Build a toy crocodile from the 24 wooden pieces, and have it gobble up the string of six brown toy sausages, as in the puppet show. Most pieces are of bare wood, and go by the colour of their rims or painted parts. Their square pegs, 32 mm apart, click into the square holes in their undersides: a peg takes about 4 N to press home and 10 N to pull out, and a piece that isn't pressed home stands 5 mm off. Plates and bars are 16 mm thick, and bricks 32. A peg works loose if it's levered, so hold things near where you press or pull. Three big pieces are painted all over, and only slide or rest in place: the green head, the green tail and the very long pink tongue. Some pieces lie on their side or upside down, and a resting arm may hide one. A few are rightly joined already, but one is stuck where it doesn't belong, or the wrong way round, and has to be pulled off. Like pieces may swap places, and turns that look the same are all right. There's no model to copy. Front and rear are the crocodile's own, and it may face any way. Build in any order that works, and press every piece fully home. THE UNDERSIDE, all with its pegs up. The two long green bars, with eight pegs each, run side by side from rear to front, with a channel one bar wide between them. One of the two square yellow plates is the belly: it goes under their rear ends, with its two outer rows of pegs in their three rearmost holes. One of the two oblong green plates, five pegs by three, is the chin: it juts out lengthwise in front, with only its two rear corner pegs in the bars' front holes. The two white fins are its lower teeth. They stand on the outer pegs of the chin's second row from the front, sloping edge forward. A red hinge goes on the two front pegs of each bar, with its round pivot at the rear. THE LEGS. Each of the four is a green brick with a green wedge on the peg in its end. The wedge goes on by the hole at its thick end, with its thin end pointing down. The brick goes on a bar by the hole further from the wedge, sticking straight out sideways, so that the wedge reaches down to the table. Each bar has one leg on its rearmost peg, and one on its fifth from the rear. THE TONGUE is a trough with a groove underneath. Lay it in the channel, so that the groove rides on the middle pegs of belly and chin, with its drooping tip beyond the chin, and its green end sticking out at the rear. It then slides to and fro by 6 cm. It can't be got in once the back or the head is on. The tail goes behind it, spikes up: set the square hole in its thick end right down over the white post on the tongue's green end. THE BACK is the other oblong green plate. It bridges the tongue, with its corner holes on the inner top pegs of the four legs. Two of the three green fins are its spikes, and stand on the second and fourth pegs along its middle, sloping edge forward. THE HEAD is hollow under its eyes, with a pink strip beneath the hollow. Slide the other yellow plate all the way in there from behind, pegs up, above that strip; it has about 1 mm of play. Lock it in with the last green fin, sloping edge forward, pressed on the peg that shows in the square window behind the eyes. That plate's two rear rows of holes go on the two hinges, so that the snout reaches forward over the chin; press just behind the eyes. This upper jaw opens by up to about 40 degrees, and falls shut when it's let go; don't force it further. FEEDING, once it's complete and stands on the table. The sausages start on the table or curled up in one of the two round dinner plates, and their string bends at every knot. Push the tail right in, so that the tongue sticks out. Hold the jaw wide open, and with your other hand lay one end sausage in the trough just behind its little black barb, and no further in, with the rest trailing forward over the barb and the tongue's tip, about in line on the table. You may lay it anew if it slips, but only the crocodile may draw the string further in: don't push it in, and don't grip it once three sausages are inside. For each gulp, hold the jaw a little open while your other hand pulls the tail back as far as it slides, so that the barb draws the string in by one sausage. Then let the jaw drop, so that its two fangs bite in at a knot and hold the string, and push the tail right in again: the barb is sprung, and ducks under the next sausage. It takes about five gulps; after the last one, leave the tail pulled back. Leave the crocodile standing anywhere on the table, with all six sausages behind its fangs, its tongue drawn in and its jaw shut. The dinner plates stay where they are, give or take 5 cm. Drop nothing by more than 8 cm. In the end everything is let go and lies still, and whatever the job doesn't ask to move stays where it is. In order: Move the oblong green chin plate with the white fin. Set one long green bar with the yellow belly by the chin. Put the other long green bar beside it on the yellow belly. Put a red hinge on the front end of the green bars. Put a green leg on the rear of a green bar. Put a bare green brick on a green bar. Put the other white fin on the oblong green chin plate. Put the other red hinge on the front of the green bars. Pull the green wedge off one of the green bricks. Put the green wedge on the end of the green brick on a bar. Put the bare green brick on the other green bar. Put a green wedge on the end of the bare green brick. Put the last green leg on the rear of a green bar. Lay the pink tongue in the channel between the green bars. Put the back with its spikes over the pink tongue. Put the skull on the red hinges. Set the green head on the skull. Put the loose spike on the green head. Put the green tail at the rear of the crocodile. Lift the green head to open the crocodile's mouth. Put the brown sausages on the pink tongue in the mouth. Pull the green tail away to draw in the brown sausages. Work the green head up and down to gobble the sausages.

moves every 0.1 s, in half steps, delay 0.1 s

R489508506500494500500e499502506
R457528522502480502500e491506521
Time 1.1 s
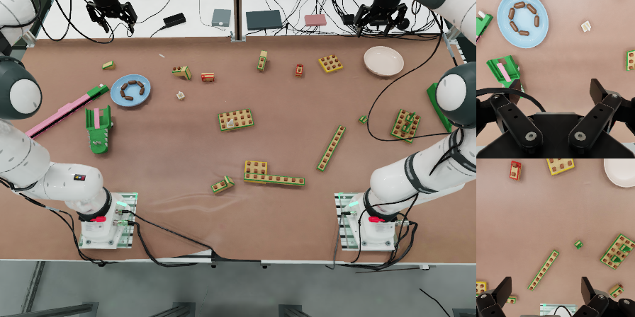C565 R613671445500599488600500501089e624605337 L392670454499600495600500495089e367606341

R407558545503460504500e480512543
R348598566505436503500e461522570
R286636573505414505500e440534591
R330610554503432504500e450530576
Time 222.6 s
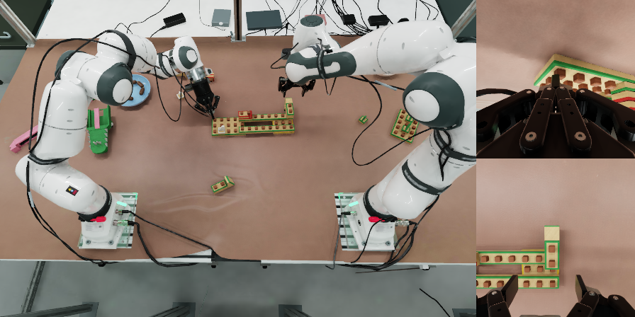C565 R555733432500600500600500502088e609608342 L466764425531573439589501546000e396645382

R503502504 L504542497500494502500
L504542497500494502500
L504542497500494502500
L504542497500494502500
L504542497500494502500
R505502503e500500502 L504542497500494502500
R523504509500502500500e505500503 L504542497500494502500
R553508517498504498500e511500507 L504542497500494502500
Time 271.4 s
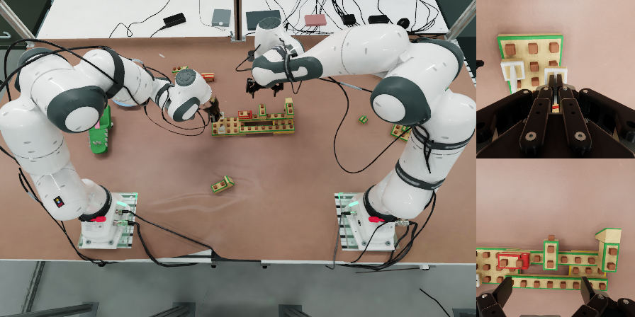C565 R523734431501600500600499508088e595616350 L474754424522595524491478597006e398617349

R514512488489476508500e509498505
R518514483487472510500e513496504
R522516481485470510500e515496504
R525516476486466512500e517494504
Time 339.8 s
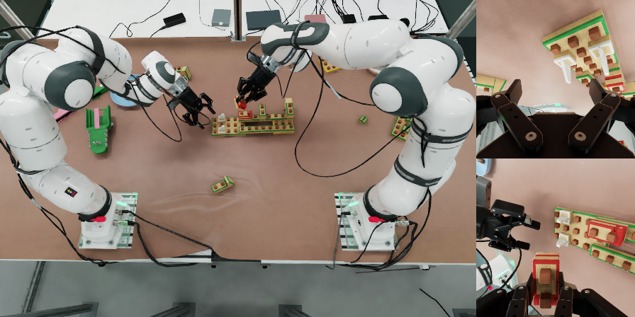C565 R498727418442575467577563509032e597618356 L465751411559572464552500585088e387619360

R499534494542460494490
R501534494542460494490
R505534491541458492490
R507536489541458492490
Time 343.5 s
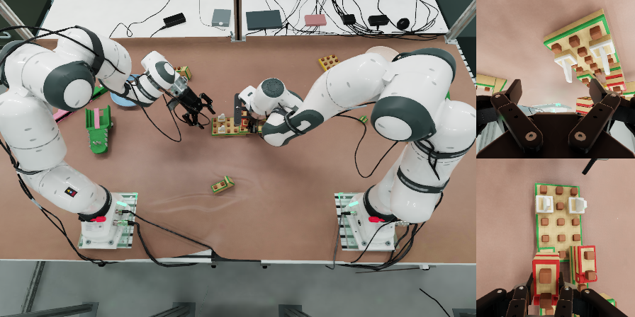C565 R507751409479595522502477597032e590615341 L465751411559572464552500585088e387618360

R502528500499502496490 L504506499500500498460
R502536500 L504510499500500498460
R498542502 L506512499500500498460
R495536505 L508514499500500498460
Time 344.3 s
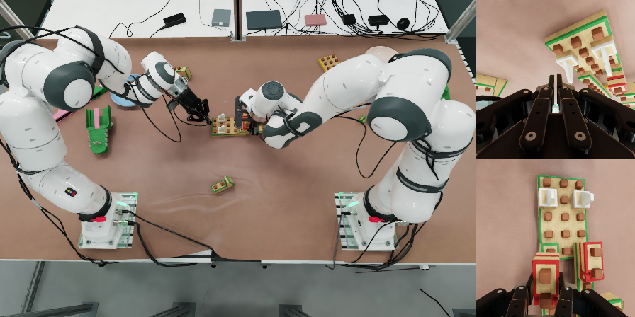C565 R508755408481596522501478598032e588616341 L465752410559572464552501585000e388619360

R489516508 L525546492
R489514508 L531556492
R491512507 L537562493
R491508507 L534550499
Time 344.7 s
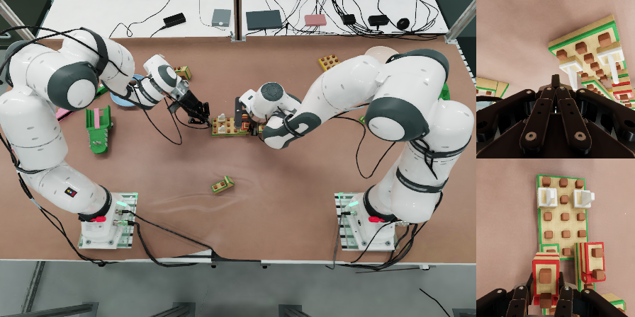C565 R508756409481596522502478597032e587617342 L466757408557573463553502585000e389620362

R495502505 L531540506
L528530512503498493500
L526526514503498493500
R504496497 L524526515503498493500
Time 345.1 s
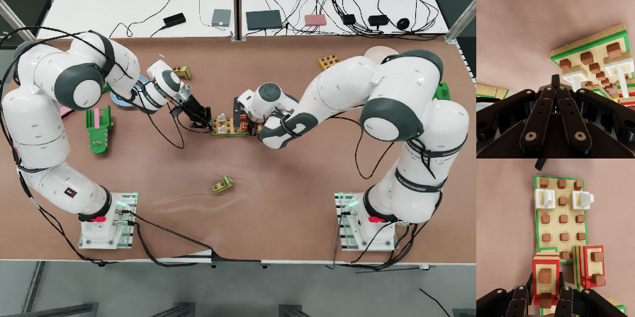C565 R507757410481596523503477597032e586618342 L466761407557573462553502585000e391622363

R504498497 L522530513501498496500
R504498497 L520532511
R504498497 L520534511
R504498497 L518534512504498497500
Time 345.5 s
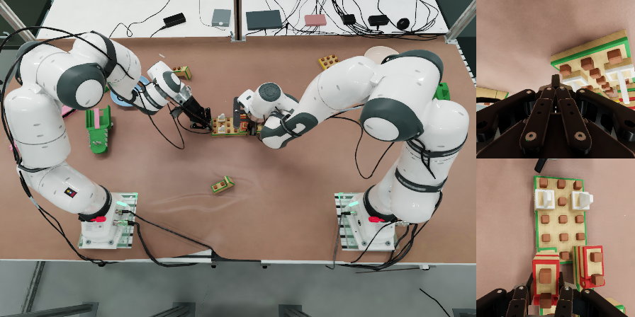C565 R507757410481596523503477597032e586618342 L466763407556573462553503585000e391623364

R504498497 L518534512
R504498497 L518534510
R504498497 L520530509502498498500
R504498497 L521524509
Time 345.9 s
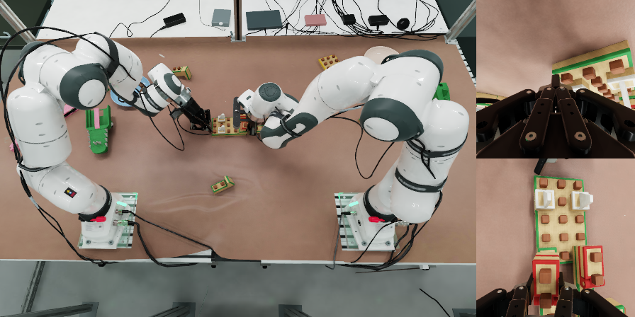C565 R507757410481596523503477597032e586618342 L465766407555574463553503585000e392624365

R504498497 L524520511
R504498497 L524516511
R504498497 L522514511
R504498497 L522514511
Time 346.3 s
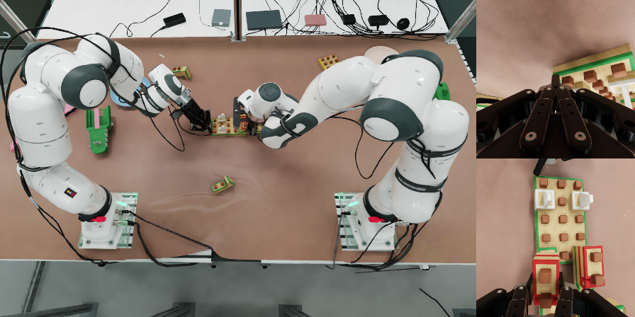C565 R507757410481596523503477597032e586618342 L465766407555575463553503585000e392624366

R504496497 L520514509
R504496497 L518514510
R502496498 L518514510
R502496498 L518514510
L518514510
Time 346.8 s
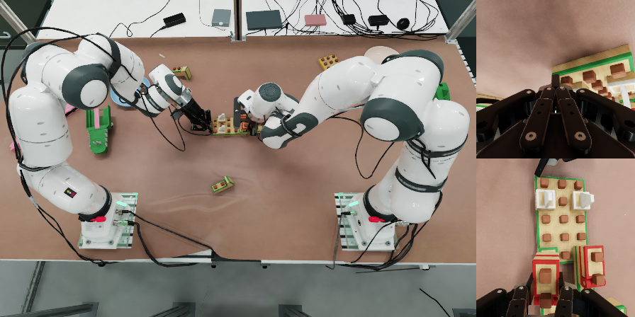C565 R507757409481596522503478597032e586617342 L465766407556574463553503585000e393624366

L518514510
L518514510
L518514510
L518514510
R500508500 L518514510
R500512500 L518514510
R502518500 L518514510
R500522502500500498490 L518514510
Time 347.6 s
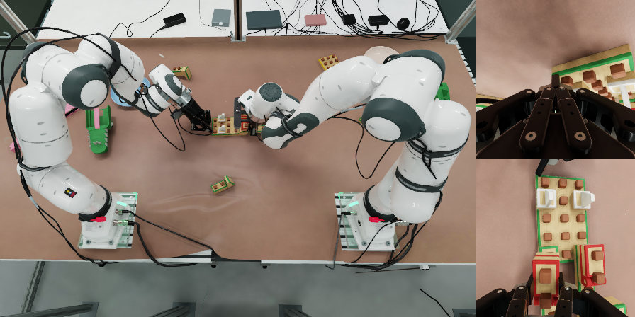C565 R508757409481596522503478597032e586617342 L465766407556574463553503585000e393624366

R499520504 L518514510
R495518505 L518514510
R489516510 L518514510
R486516514 L518514510
R482516517 L518514510
R479518521 L518514510
R475518524 L518514510
R473518526 L518514510
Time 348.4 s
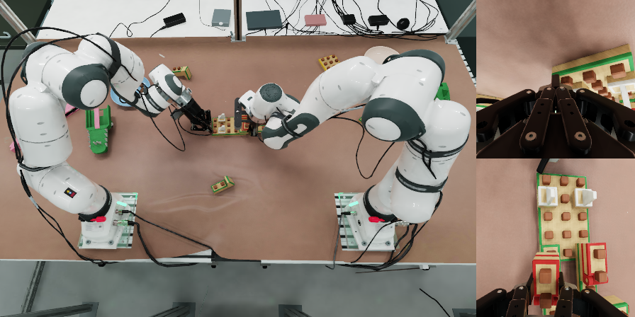C565 R508757409481596522503478597032e586617342 L465766407556574463553503585000e393624366

R472520528 L518514510
R472520528 L518514510
R475522526 L518514510
R481522521 L518514510
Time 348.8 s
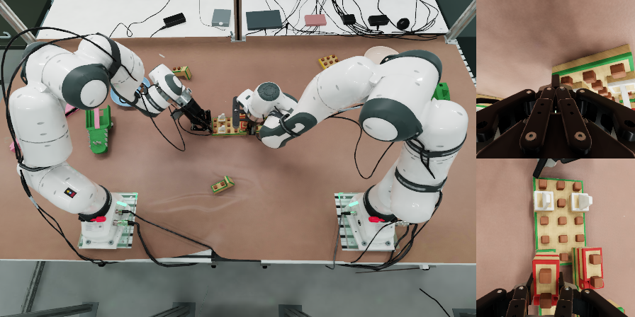C565 R506757411481596523502477597032e585618343 L465766407556574463553503585000e393624366

R484522518485498492490 L518514510
R486524518472494488490 L518514510
R484522518461492483490 L518514510
R477520521455492484490 L518514510
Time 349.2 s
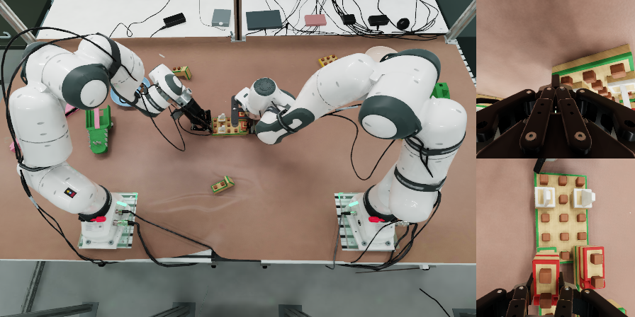C565 R507757411488598514500486599032e585619346 L465766407556574463553503585000e393624366

R472524516465496483490 L518514510
R467528507477498481490 L518514510
R463534497487498480490 L518514510
R466536491491498479490 L518514510
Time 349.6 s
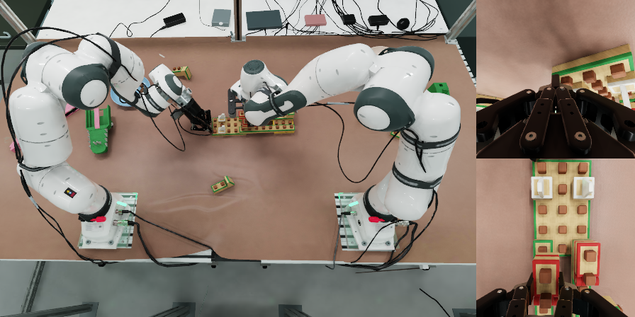C565 R508757413499600501498499600032e584622350 L465766407556574463553503585000e393624366

R469534496496498484490 L518514510
R474528504499500490490 L518514510
R479526509 L518514510
R485522510 L518514510
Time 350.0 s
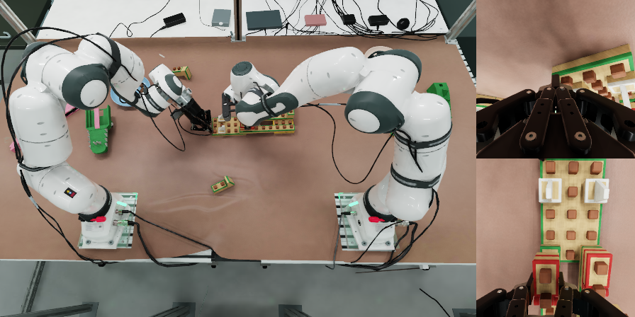C565 R506758411505600499497501600032e581624351 L465766407556574463553503585000e393625366

R487520510 L518514510
R485520510 L518514510
R485520508 L518514510
R489520506 L518514510
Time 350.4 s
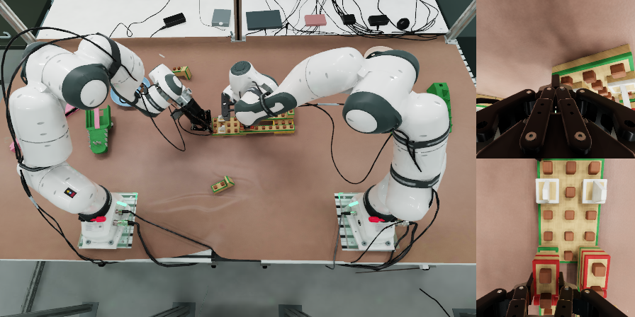C565 R505759412506600499497501600032e580625351 L465766407556574463552503585000e393625366

R492518501 L518514510
R492520501 L517514508
R492520501 L518514510
R492520501 L518514510
R496502501 L517514508
R502486498503500504490 L518514510
R505482493514502516490 L518514510
R508478489526502529490 L518514510
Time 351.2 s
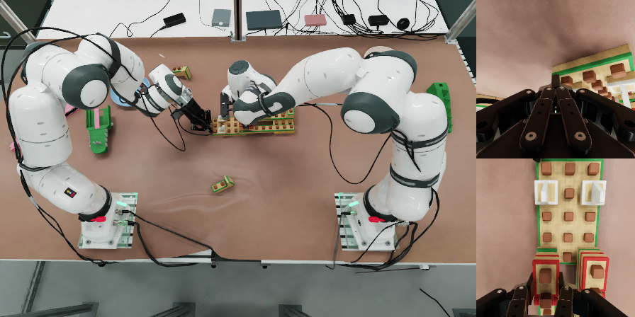C565 R504758413505600500498500600032e580625351 L466766407556574463552503585000e393625366

R514478484522502525490 L517514508
R528478470522502527490 L517514508
R532476467522502527490 L515514508
R530476471522502527490 L515514508
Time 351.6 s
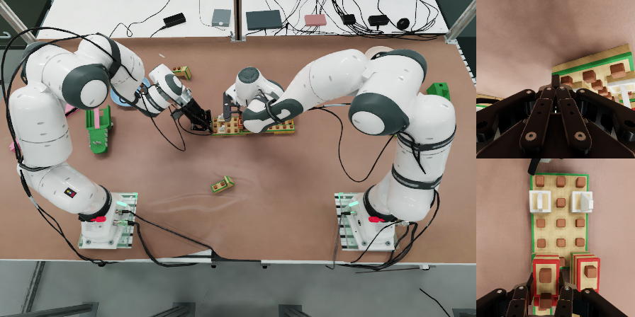C565 R503757413492599513500487599032e583622348 L466766407556574463552503585000e393625366

R530484469517502522490 L515514508
R528492472513502518490 L515514508
R521496477508502515490 L515514508
R520494481505502509490 L515514508
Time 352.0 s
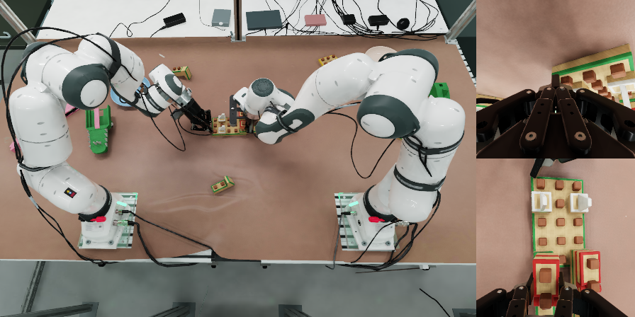C565 R505757411484596522502478598032e585619345 L466766407556574463552503585000e393625366

R518496483503500506490 L515514508
R518496483 L515514508
R516494486 L515514508
R516494486 L515514508
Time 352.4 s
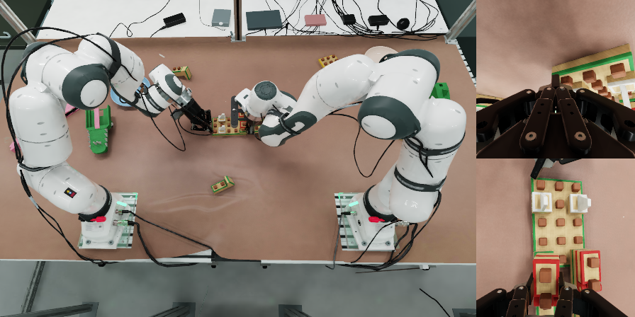C565 R505757411483596523502477597032e585618344 L466766407556574463552503585000e393625366

R516494486 L515514508
R516494486 L515514508
R511492490 L515514508
R503488495 L515514508
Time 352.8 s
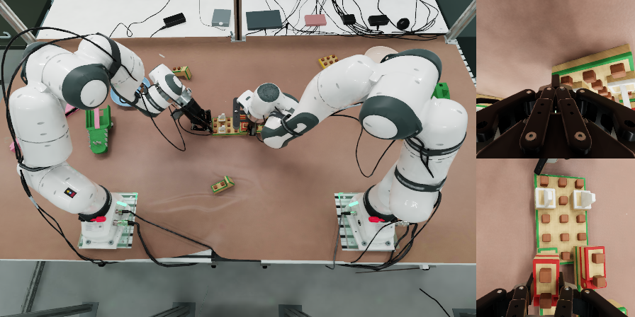C565 R507758409482596522502478597032e586618344 L466766407556574463552503585000e393625366

R500488500 L515514508
R496490503 L515514508
R496496503 L515514508
L515514508
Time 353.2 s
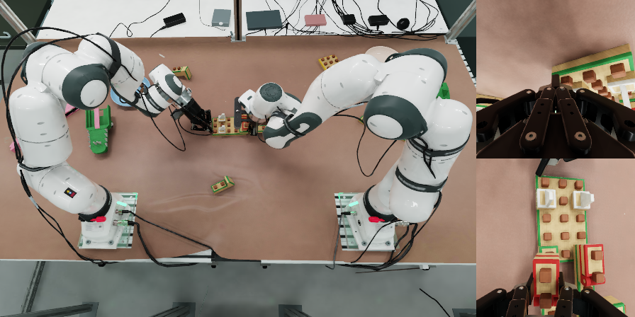C565 R507756409481595523503477597032e587617343 L466766407556574463552503585000e393625366

R500504502 L515514508
R500506502 L515514508
R500506502 L515514508
R500506502 L515514508
R498506500 L515514508
R498504500 L515514508
R498504500 L515514508
R498504502 L515514508
R500504502 L515514508
R500504502 L515514508
R498504502 L515514508
R498504502 L515514508
R498502502 L515514508
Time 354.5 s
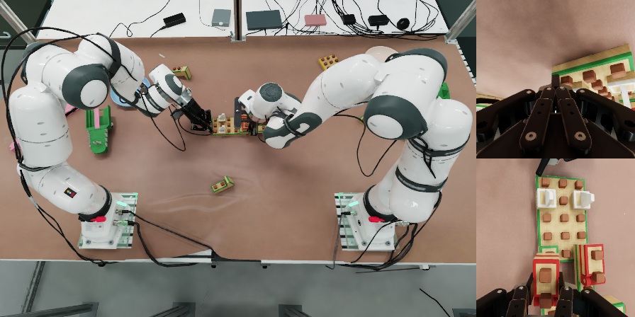C565 R508757409481596523502477597032e587617343 L466766407556574463552503585000e393625366

R496500503 L515514508
R496498503 L515514508
R496498503 L515514508
R496504503 L515514508
R496508503 L515514508
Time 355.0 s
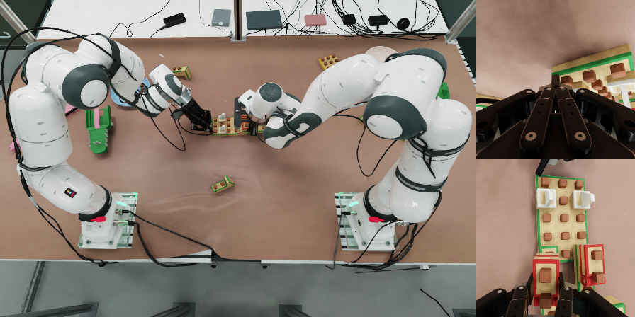C565 R507757409481596523502477597032e587617343 L466766407556574463552503585000e393625366

R498512502 L515514508
R496514503 L515514508
R496514503 L515514508
R496514503 L515514508
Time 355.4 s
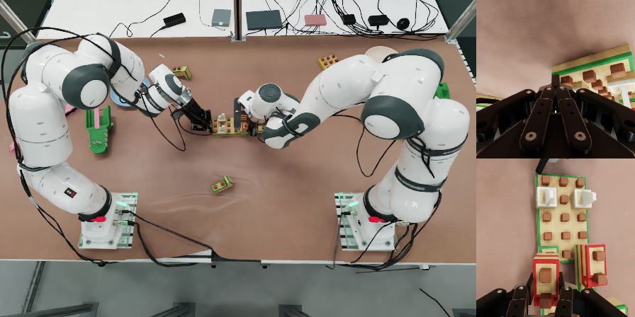C565 R508758409482596523502477597032e586618344 L466766407556574463552503585000e393625366

R496510503 L515514508
R496510503 L515514508
R493510505 L515514508
R487510510 L515514508
R484510514 L515514508
R482510517 L515514508
R482510517 L515514508
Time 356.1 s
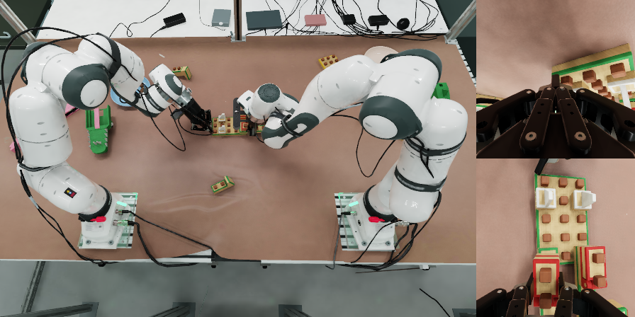C565 R506758410482596523502477597032e585618344 L466766407556574463552503585000e393625366

R482512519 L515514508
R484514518 L515514508
R482510519 L515514508
R484508518 L515514508
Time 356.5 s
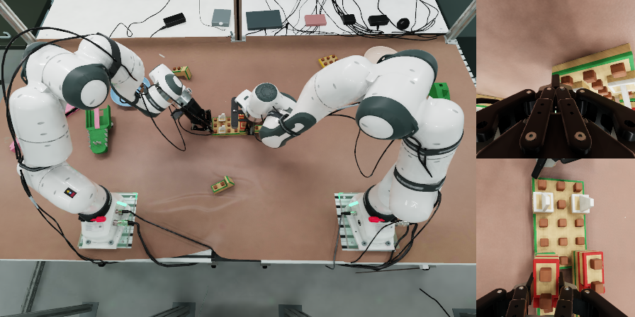C565 R505759411482596523502477597032e584619345 L466766407556574463552503585000e393625366

R484508516 L513514506
R486510516486498498490 L513514506
R486510516473496492490 L513514506
R486510518460494488490 L513514506
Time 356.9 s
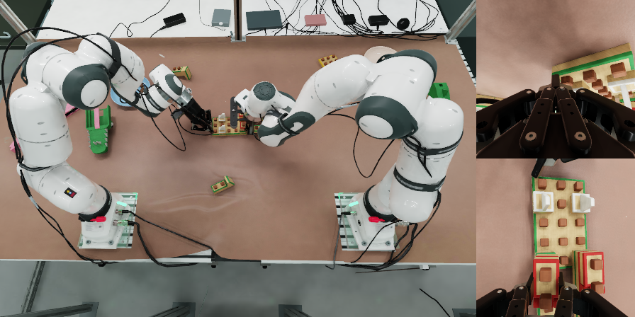C565 R505759411486597519501481598032e584620346 L466766407556574463552503585000e393625366

R488512518456494486490 L513514506
R488512512466496485490 L513514506
R487514506479496483490 L509512505
R483518496487498482490 L507510503
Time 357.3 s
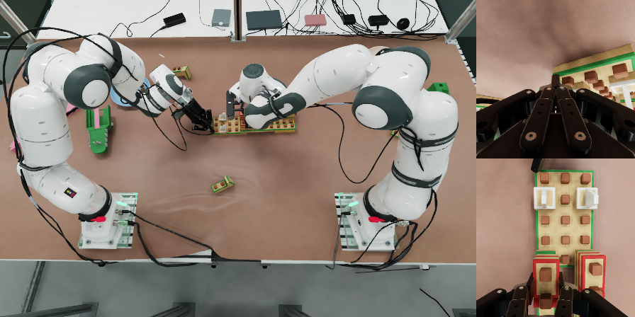C565 R506758414497600503499497600032e584623352 L467767408557574463552502585000e393625366

R484520488491496479490 L507510503
R486520488496498484490 L507510503
R486522488497498490490 L507510503
R492522489 L506510501
